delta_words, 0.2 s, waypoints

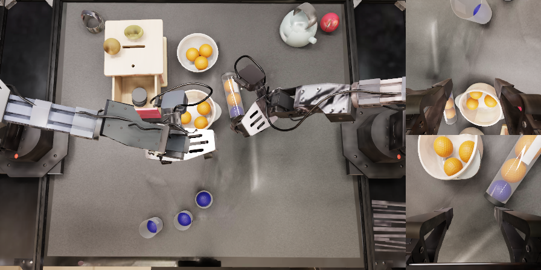R 100 856 192, -48 88 1, 68 36 64, 55. L -19 793 102, 26 97 4, -96 26 -9, 61. Camera 943, 0 98 18, 100 0 0

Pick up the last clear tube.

R right 2 down 4 away 40 tipnear 10 cw 13 tipright 10 close 1 L right 1 up 1 away 1 tipaway 0 open 1
